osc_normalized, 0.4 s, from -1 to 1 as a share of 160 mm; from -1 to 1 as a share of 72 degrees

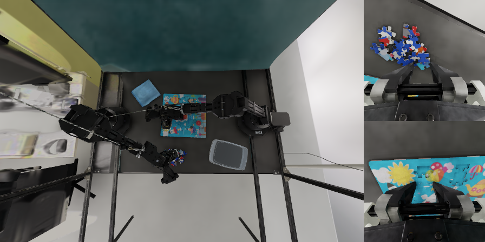R 11 92 19, 0 1 -100, 100 -5 0, 35. L -223 101 34, 0 1 -100, -36 93 1, 35. Camera -156 -10 807, 20 2 -98, 0 -100 -2

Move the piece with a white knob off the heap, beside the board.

[0.000, 0.000, 0.000, 0.000, 0.000, 0.000, -0.02, -0.005, 0.004, -0.004, 0.000, 0.000, 0.000, -0.11]
